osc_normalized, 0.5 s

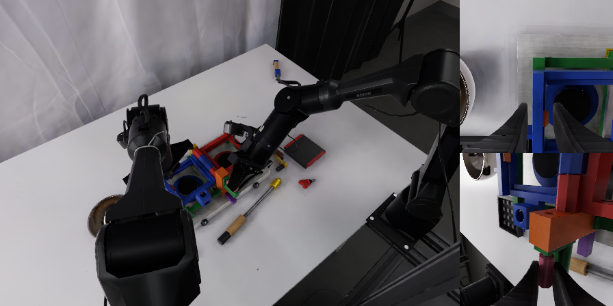R 281 1 109, -4 71 -70, 2 -70 -71, 12. L 401 123 108, 15 -2 -99, 4 -100 3, 23. Camera 0 227 697, 49 -37 -79, -60 -80 0

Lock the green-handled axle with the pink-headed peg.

[0.017, 0.001, -0.001, -0.007, -0.013, -0.019, 1.00, 0.000, 0.000, 0.000, 0.000, 0.000, 0.000, 0.57]
